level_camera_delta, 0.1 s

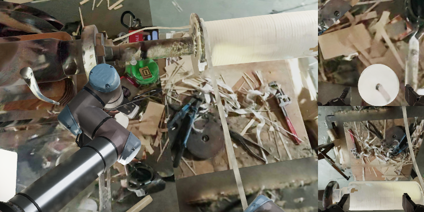R 428 711 298, -4 87 50, -100 0 -9, 88. L -146 1074 363, -2 100 1, -53 0 -85, 88. Camera 1153, 0 94 35, 100 0 0

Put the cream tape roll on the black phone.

L517542475499519499500
